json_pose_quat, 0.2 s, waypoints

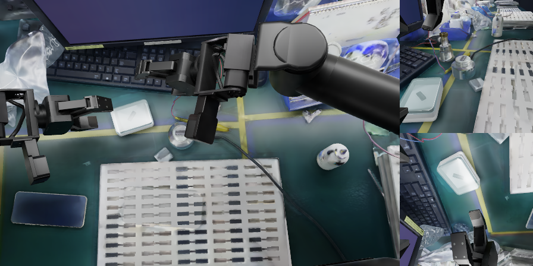R 445 110 149, 20 72 -67, 12 66 74, 89. L 402 222 105, 12 -84 -53, -8 53 -85, 89. Camera 158 47 848, 24 -2 -97, -9 -100 0
{"right": {"position": [0.445, 0.110, 0.149], "rotation": [0.069, 0.097, 0.908, 0.401], "gripper": 0.089}, "left": {"position": [0.402, 0.222, 0.105], "rotation": [0.034, -0.064, 0.873, -0.483], "gripper": 0.089}}

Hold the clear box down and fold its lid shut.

{"right": {"position": [0.445, 0.103, 0.161], "rotation": [0.070, 0.097, 0.910, 0.398], "gripper": 0.100}, "left": {"position": [0.389, 0.249, 0.125], "rotation": [0.034, -0.065, 0.873, -0.482], "gripper": 0.100}}
